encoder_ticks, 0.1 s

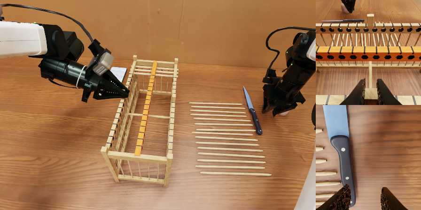R joints -18 136 117 -73 0 -17, 433 -393 58, -2 1 -100, -2 -100 -1, 31. L joints -3 110 83 -62 66 89, 352 79 187, -3 -91 -40, -100 4 0, 12. Camera 23 -31 523, 66 3 -75, 7 -100 2
1849,3597,3383,1222,2051,1854,31,2017,3301,2992,1346,2802,3058,12

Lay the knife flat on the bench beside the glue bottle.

1879,3626,3413,1229,2050,1894,32,2017,3316,3002,1328,2791,3071,0
